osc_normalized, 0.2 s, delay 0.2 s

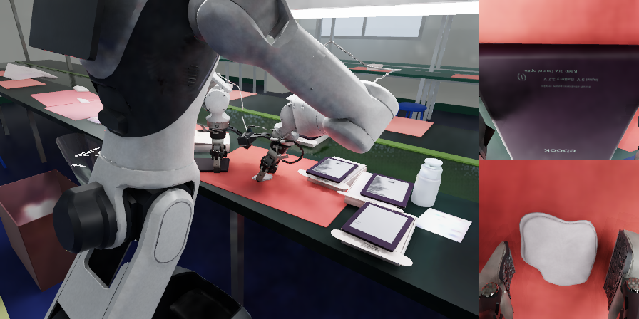R 302 -80 12, -13 40 -91, 95 30 0, 74. L 270 98 3, -1 2 -100, -76 -65 -1, 113. Camera -421 -605 460, 69 60 -40, 66 -76 0

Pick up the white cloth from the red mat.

[0.008, 0.000, 0.007, 0.001, -0.005, -0.004, 0.19, 0.000, 0.004, 0.004, -0.003, -0.008, -0.001, -0.15]
